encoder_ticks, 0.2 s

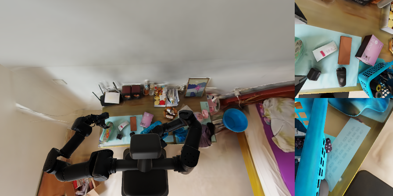R joints -70 -29 129 -111 54 -17 74, 238 -152 56, 20 -30 -93, -51 78 -36, 37. L joints 28 70 12 -126 13 32 -65, 324 312 240, 8 -49 -87, -99 -17 0, 90. Camera 56 -3 1396, 39 -2 -92, -3 -100 1
1255,1718,3514,785,2663,1852,2896,37,2366,2843,2189,612,2200,2407,1311,90

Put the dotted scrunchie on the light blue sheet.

1254,1718,3511,780,2659,1854,2901,36,2366,2843,2189,612,2200,2407,1311,90
